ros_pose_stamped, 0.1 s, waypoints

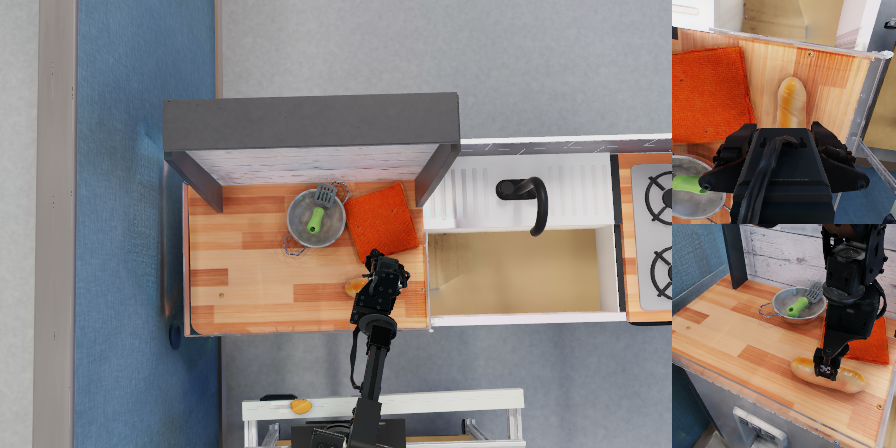R 272 -68 51, 3 -1 -100, -99 -15 -3, 50. Camera 255 -2 1156, 10 0 -100, -2 -100 0
pose: {position: {x: 0.2717, y: -0.0679, z: 0.0505}, orientation: {x: -0.759, y: 0.651, z: -0.014, w: 0.007}}
gripper: {position: 0.0502}

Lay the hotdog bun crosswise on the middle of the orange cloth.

pose: {position: {x: 0.2711, y: -0.0678, z: 0.0501}, orientation: {x: -0.755, y: 0.655, z: -0.010, w: 0.007}}
gripper: {position: 0.0507}
